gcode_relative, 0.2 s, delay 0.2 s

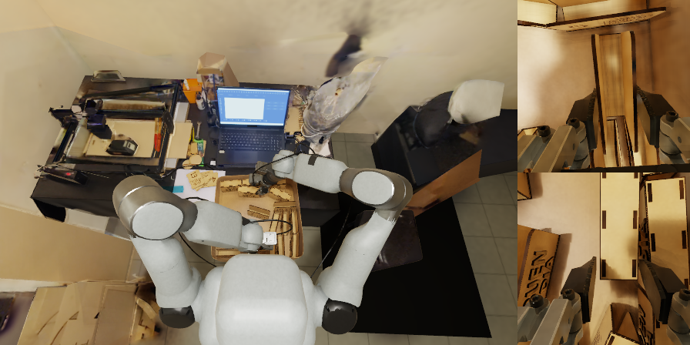R 433 16 92, 0 30 -95, 100 -1 0, 39. L 181 18 102, 1 -4 -100, -100 1 -1, 29. Camera 71 13 1158, 39 0 -92, 3 -100 2

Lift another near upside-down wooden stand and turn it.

T1 G91 G1 X0.1 Y-0.1 Z-2.4 A0.0 B0.0 C0.0 S39.3
T2 G91 G1 X0.0 Y-0.1 Z-3.3 A0.0 B0.0 C0.0 S18.6
